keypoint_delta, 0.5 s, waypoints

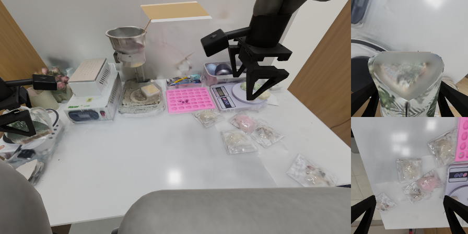R 158 185 285, 0 100 0, -4 0 100, 89. L -385 280 245, 1 100 0, 60 0 -80, 71. Base. Camera 427, 0 72 69, 100 0 0

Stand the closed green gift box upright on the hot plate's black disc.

R500500500500500505500500496 L394515541476500490525501507 B500500500
